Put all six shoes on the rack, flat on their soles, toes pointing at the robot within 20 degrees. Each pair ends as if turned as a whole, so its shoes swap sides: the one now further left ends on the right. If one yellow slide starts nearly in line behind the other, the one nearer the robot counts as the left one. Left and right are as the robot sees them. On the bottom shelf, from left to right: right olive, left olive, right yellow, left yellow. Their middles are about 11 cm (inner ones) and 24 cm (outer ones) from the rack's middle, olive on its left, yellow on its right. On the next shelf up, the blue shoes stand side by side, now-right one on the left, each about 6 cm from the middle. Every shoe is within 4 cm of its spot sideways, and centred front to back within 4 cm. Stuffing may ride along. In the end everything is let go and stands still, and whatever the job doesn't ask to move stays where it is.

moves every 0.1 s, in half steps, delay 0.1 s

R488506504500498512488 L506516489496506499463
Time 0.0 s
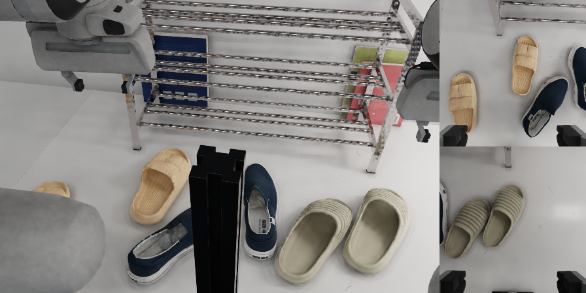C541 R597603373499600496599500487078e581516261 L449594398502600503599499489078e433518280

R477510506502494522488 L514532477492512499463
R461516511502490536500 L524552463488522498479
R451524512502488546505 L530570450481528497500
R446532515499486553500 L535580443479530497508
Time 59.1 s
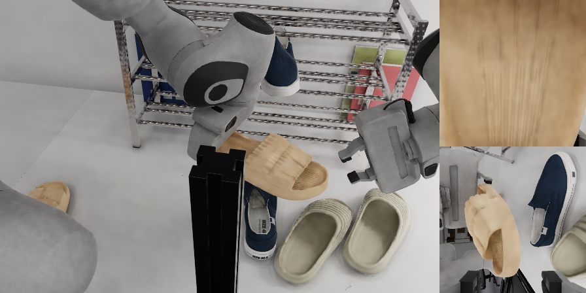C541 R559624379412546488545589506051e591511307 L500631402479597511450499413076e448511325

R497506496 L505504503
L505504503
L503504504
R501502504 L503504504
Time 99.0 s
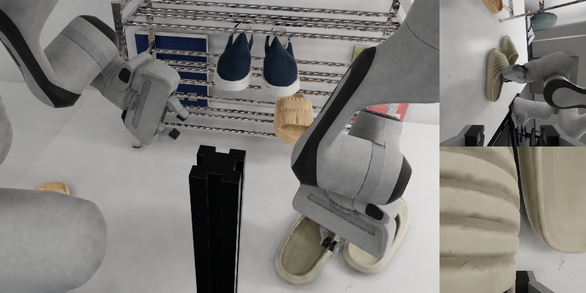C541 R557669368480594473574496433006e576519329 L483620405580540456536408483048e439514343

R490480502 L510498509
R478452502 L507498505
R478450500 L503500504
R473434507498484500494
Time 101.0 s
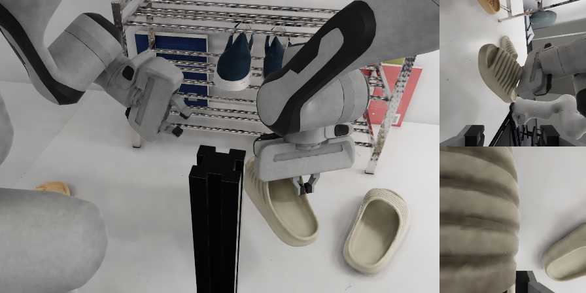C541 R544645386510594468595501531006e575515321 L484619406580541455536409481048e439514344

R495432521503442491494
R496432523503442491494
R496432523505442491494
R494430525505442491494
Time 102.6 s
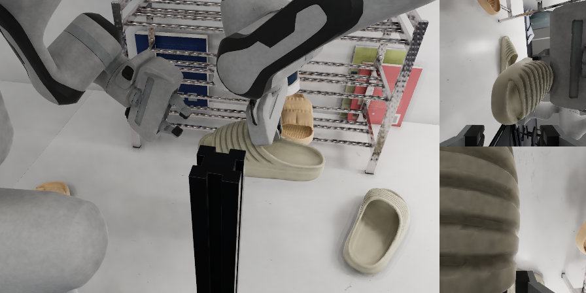C541 R530624404529595492526500597006e572515320 L484619406580541455536409481048e439514344

R502462512506482489494
R502462510506484489494
R502462510504484489494
R504466510504488489494
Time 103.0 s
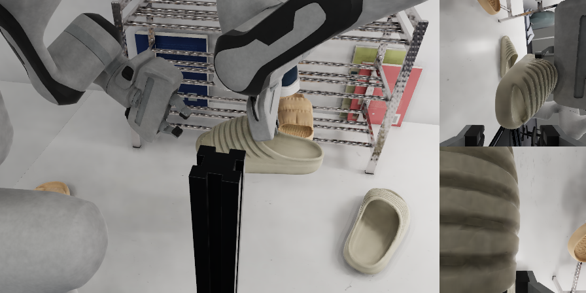C541 R529622406529596495517499598006e572515320 L484619406580540455536409481048e439514344

R507468507504492489494
R511472504506496489494
R512474502506498489494
R512476500506498489494
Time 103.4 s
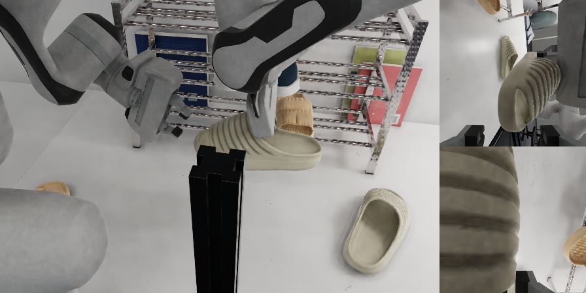C541 R528621407529596496515499599006e572515320 L484619406580540455536409481048e439514344

R512476500504498489494
R510478498505500491494
R508480497505502493494
R508486497503504495494
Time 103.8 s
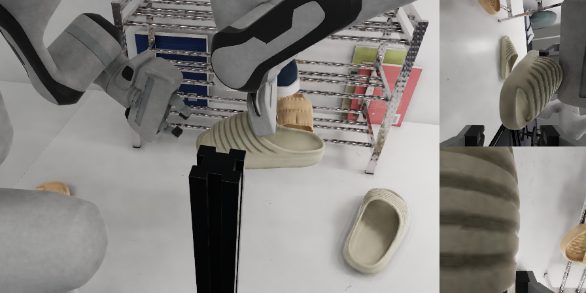C541 R529619407533594498512498599006e572515320 L484619406580540455536409481048e439514344

R507490495
R507492495
R506496497
R503498495
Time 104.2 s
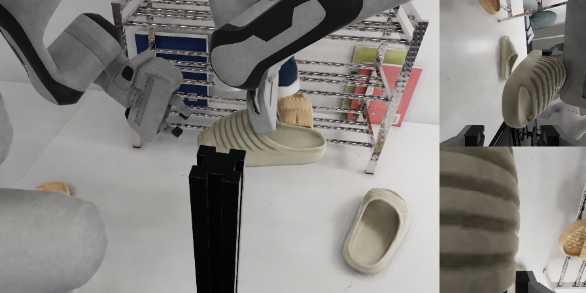C541 R530618407534594498514497599006e572515319 L484619406580540455536409481048e439514344

R501502496
R501504494
R501504496
R501504496
R502502498
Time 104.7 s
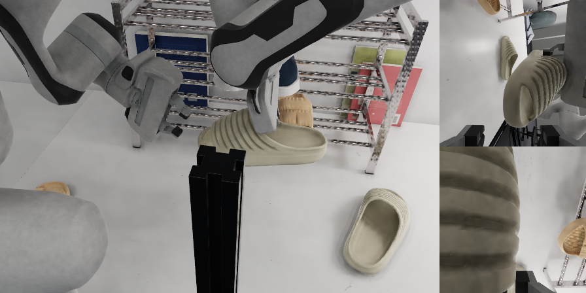C541 R530618407535594498514497599006e572515319 L484619406580541455536409481048e439514344

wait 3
L515508495
L529516491500498498500
L544524484
L556528483
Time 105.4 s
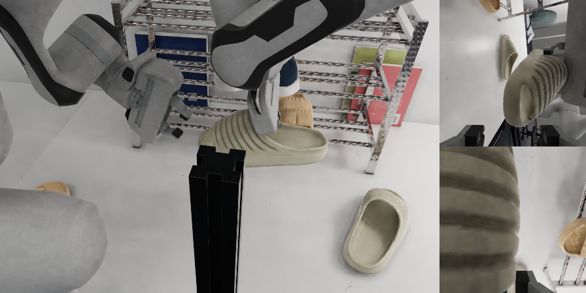C541 R530618407535594498514497599006e572515319 L485620404580540455536409481048e440514344

L555526487
L547528492
L536528498
L529526501
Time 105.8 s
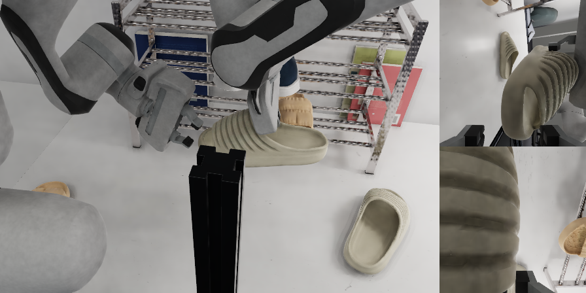C541 R530618407535594498514497599006e572515319 L490623401579541455536409480048e441514344

L527526504
L527526504
L525524506
L524522508
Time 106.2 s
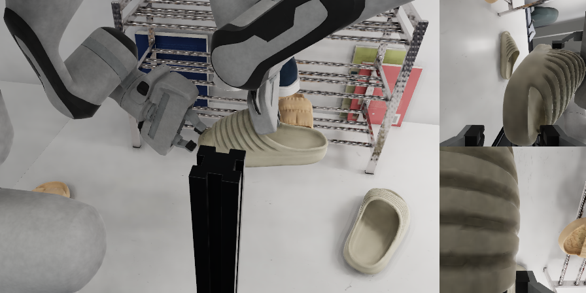C541 R530618407534594498514497599006e572515319 L491625400579541455536409480048e441514344

L522520510
L520518513
L520518513
L518516509
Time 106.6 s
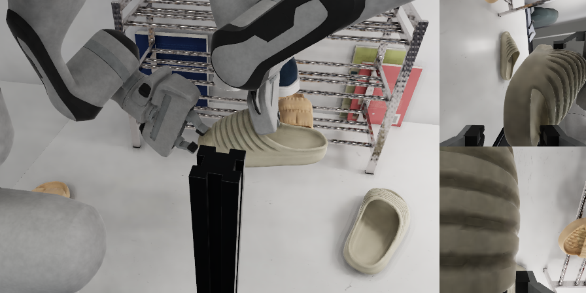C541 R530618407534594498514497599006e572515319 L493626400580541456536409480048e442515344

L512512508
L510496509500500498460
L509482507502500500460
L503480506502500500469
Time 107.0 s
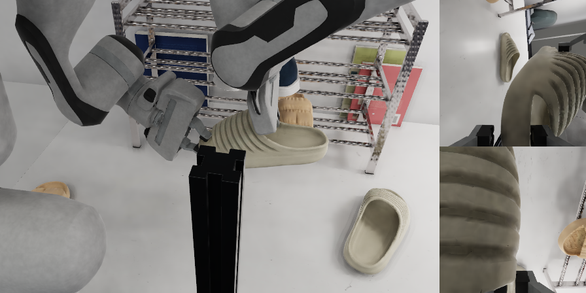C541 R530618407534594499514496599007e572515319 L495627401581540456535408481023e443515346

L500482502500500500478
L498482502500500500478
L498482502500500500478
L498482502
L498482502
L498484502
L498484502
L498484502
R497502496 L498484500
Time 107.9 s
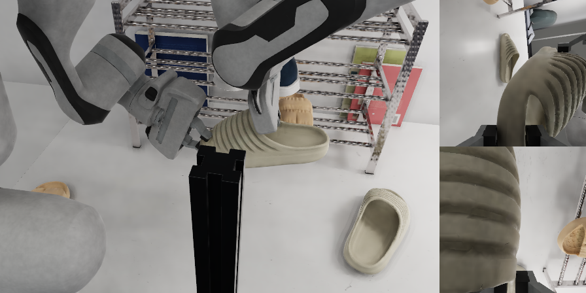C541 R530617407534594499514496599007e572515318 L495627401581540456535408481023e443515346

R497504496 L498486500
R497504496 L498490498
R497506494 L498492498
R495506495 L497494496
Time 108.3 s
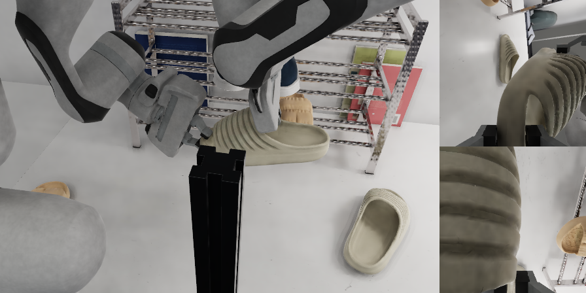C541 R530617407534594499515496599007e573515318 L495626401581540457535408481023e442515345

R495508495 L497494496
R495506495 L497496496
R495506497 L497496496
R495506497 L498496498
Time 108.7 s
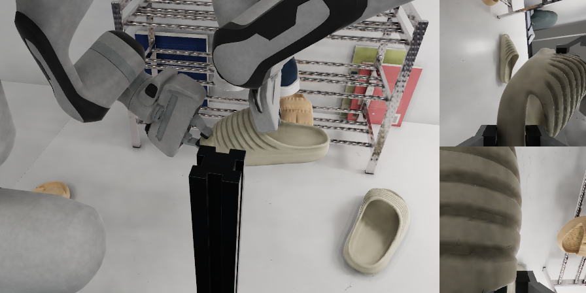C541 R530617407534594499514496599007e573515318 L495626401581540456535408481023e442515345

R496506499
R496506499
R496506501
R496506501
R498506500
R498506500500498500519
R498506500500498500519
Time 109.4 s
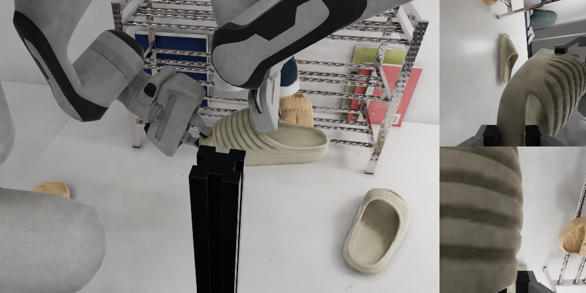C541 R530617407535594498514496599008e572515318 L495625401581540456535408481023e442515345

R496506501500498502517
R497500509 L500508498
R500498510 L503508495
R500498510 L503508495
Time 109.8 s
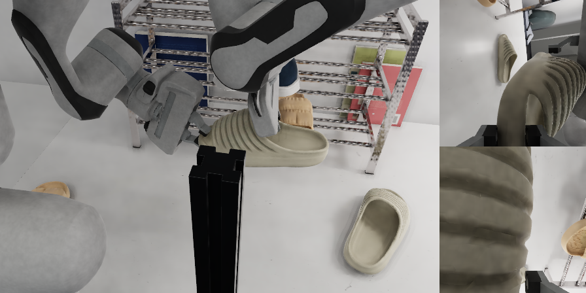C541 R530618405535594498512498599023e572515318 L495624401581540456534408481023e442515344

R500498510 L503508495
R500498510 L503508495
R500496510 L503508495
R501496508 L505508495
